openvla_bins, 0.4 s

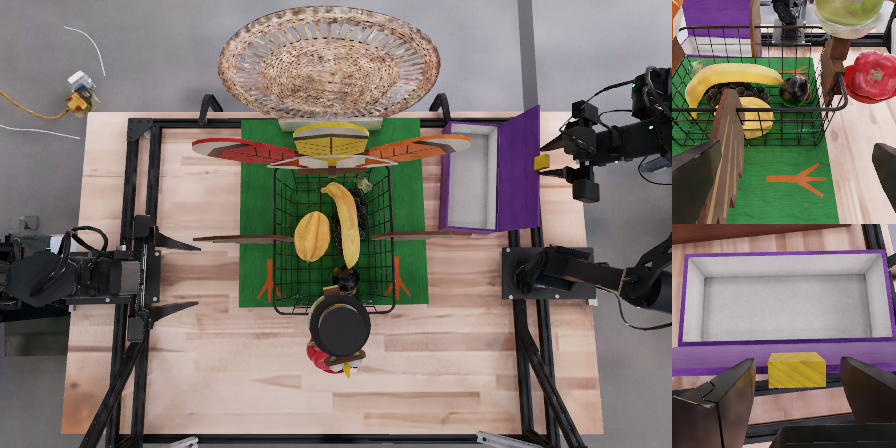R 414 -124 757, -50 8 86, 8 -99 13, 42. L -228 83 606, 88 6 47, 0 99 -12, 78. Camera 920, 1 -13 -99

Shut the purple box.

128 128 128 128 128 128 104 128 128 128 128 128 128 249
